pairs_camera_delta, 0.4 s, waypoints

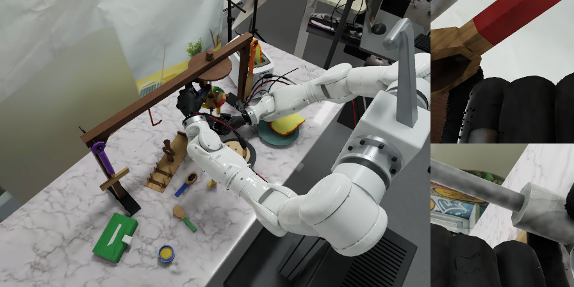R -18 -91 1308, -75 -7 65, 57 -58 59, 20, tips 22 -138 206, 32 -152 190, 12 -122 113, 25 -126 115, 25 -115 98. L -45 -210 1093, 64 -72 29, -76 -52 39, 28, tips -14 147 191, -3 175 194, -8 130 109, -4 126 98, 9 126 85. Camera 1052, 0 -59 -81

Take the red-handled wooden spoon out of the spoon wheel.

R: position x=+0 y=+0 z=+0 grip=-20 thumb thumb_x=-1 thumb_y=+0 thumb_z=+0 index index_x=+0 index_y=-1 index_z=+0 middle middle_x=+0 middle_y=+0 middle_z=+0 ring ring_x=+0 ring_y=+0 ring_z=+0 | L: position x=-6 y=+25 z=-29 rotation rx=+0.0 ry=-0.7 rz=-0.2 grip=-28 thumb thumb_x=+0 thumb_y=+0 thumb_z=+0
